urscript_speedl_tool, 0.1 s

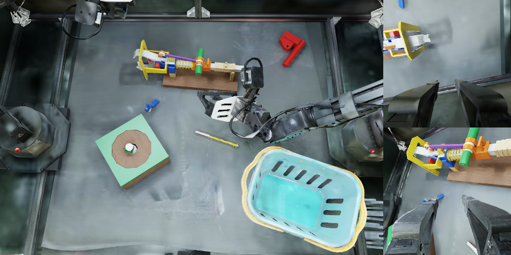R 27 734 343, -63 41 66, 71 64 28, 30. L -211 683 551, 2 100 0, -97 2 25, 24. Camera 862, -2 95 32, 100 2 0

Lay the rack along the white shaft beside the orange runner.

speedl(in_tool([-0.008, -0.004, -0.010, 0.18, -0.44, -0.51]), a=5) # right
rq_move(129) # right
speedl(in_tool([0.000, 0.000, 0.000, 0.00, 0.00, 0.00]), a=5) # left
rq_move(163) # left
